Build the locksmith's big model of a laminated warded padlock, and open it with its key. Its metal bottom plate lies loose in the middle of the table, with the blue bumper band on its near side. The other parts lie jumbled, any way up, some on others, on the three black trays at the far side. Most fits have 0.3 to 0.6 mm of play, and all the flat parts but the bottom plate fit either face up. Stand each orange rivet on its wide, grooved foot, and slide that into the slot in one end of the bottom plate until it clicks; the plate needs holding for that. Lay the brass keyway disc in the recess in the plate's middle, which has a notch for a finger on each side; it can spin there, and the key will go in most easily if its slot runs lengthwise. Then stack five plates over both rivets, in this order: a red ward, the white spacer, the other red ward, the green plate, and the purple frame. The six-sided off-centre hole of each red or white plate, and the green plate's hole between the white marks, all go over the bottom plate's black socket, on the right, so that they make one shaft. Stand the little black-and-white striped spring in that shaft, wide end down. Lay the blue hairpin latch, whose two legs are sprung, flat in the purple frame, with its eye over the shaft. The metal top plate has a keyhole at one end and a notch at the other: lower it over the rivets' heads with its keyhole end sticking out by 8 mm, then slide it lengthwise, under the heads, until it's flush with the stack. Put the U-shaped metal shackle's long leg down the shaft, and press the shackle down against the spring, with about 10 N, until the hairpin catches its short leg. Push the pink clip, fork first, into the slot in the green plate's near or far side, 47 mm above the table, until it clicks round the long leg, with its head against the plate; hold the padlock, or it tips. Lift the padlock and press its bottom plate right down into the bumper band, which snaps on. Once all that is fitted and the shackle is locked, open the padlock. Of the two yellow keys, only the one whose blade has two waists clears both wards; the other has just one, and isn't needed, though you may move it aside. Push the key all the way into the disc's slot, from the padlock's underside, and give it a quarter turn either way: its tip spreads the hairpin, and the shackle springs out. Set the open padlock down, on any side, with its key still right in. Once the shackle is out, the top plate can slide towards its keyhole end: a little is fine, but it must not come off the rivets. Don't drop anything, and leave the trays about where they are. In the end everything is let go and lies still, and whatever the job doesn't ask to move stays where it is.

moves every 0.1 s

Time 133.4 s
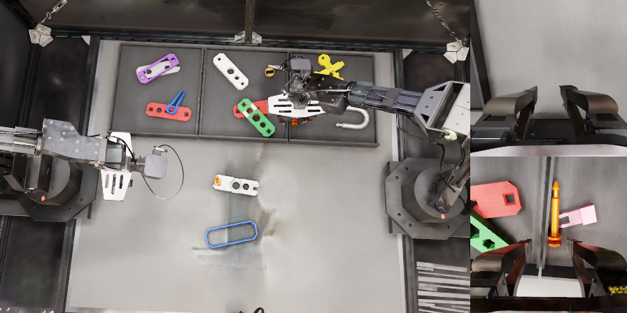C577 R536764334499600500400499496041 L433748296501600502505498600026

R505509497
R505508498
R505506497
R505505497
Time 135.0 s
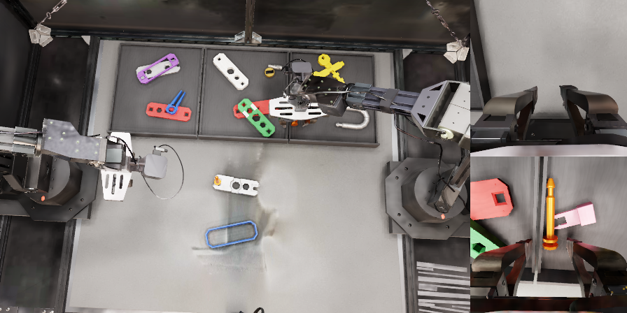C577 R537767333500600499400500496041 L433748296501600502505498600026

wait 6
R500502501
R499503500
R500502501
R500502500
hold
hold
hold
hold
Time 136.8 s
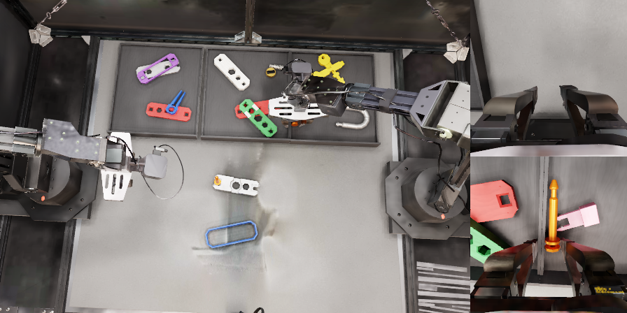C577 R537768334500600499400500498026 L433748296501600502505498600026

R502500500500499499475
R501500500500499499475
hold
R500500500500499500515
R501501500500499500515
R501501500500500499513
hold
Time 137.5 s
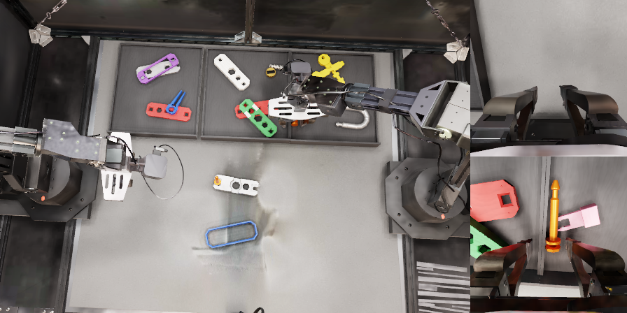C577 R537768334500600499400500496039 L433748296501600502505498600026

hold
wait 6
R500486500
R500472500
R498474501
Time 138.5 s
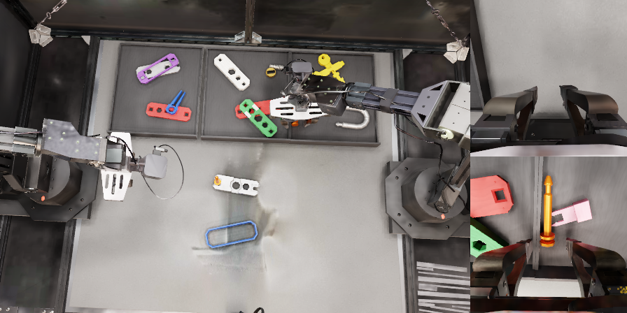C577 R539765333504600497400504496040 L433748296501600502505498600026

R494479502501500504500
R493486503501501504500
R493489502501501503500
R494490503501501503500
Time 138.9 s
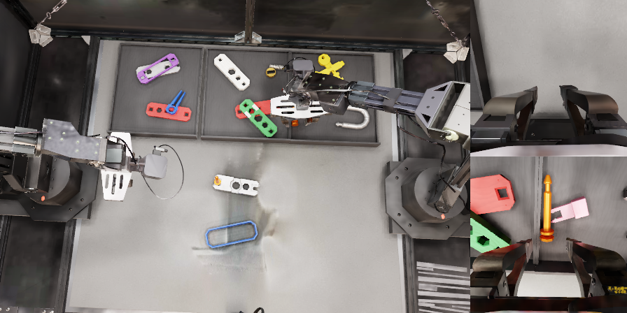C577 R539763333503600497400503496040 L433748296501600502505498600026

R494490503502501503500
R495492502501501503500
R496495502
R498497501
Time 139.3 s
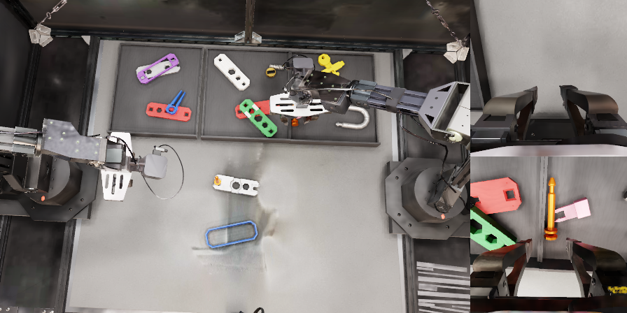C577 R537761333501600498400501496040 L433748296501600502505498600026

hold
hold
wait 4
R500498499500499500490
R502496498500499500490
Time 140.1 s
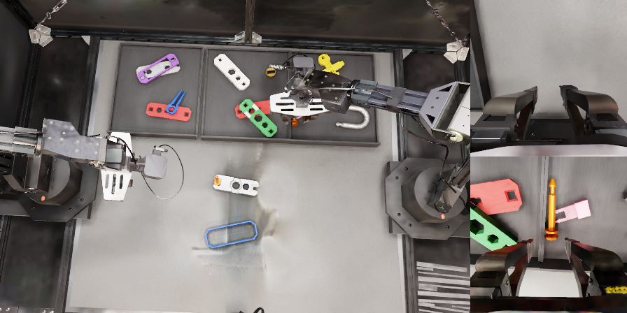C577 R537761334500600499400500497034 L433748296501600502505498600026

R502496499500499500494
R502499498
R503501499
R503502498
R502501498
R502501498
R503502498
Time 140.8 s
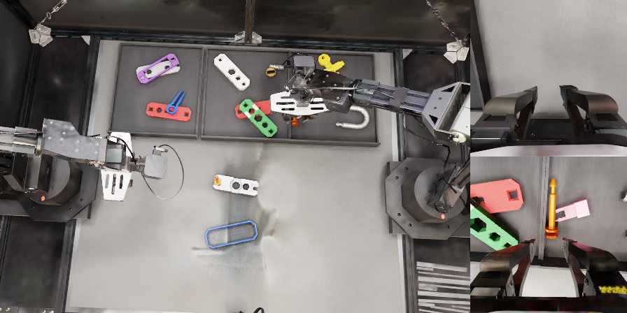C577 R537760334500600499400500496031 L433748296501600502505498600026

R502502498
R502501498
R502501499
hold
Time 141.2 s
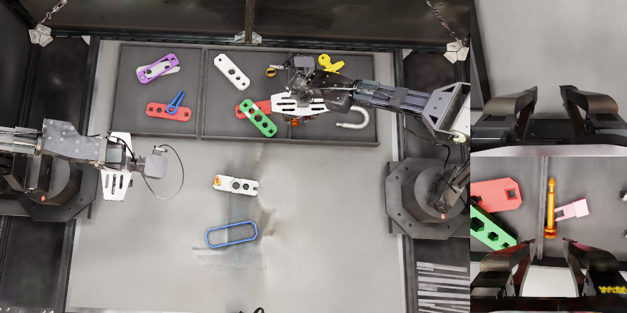C577 R538760333500600499400500496031 L433748296501600502505498600026

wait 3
R501506500500501500500
R500510499500502500500
R500512500
R501513500
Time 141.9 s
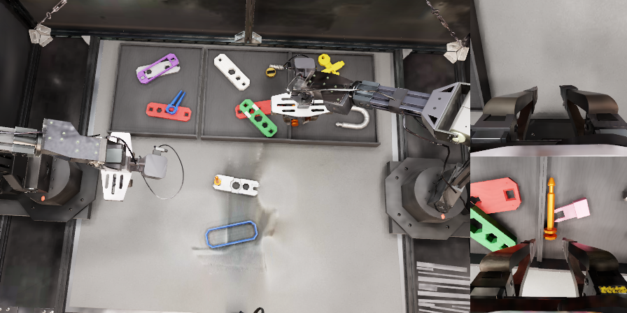C577 R538762333499600499400499496031 L433748296501600502505498600026

R501514500
R501514499
R501511500
R501510500
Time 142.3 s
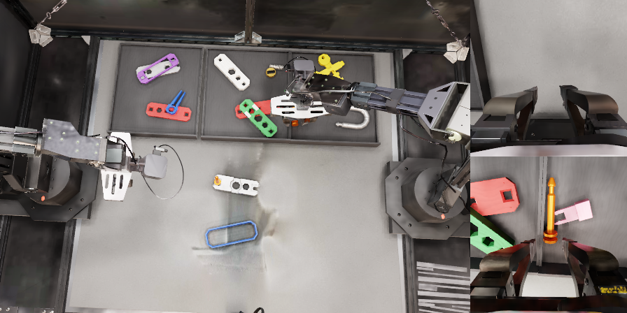C577 R538764333499600499400499496031 L433748296501600502505498600026

R501511499
R502511500
R501510500
R501507500
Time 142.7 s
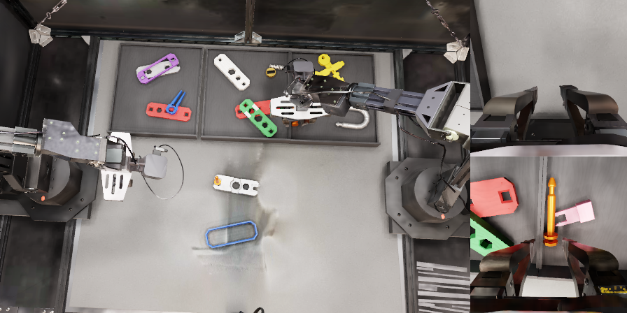C577 R538765333499600499400499496031 L433748296501600502505498600026

R501506500
R502505500
R502505501
R501505500
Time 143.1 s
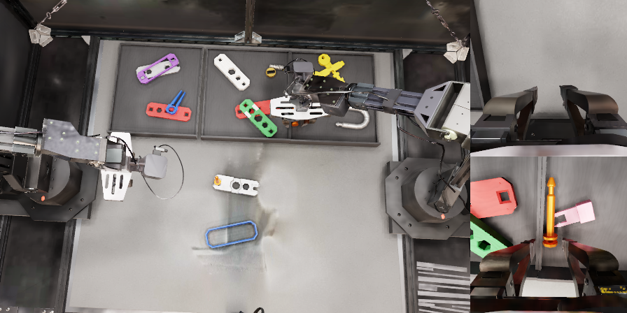C577 R538766333500600499400500497031 L433748296501600502505498600026

R501503500
R501502500
hold
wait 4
R501500500500501500469
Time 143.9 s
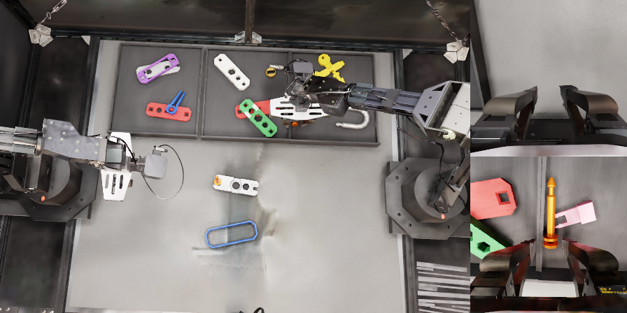C577 R537767333500600499400500498028 L433748296501600502505498600026

R500500500500501500469
R501500500500500500476
R501500500500499500476
R501500500500499500476
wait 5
R500500500500500500514
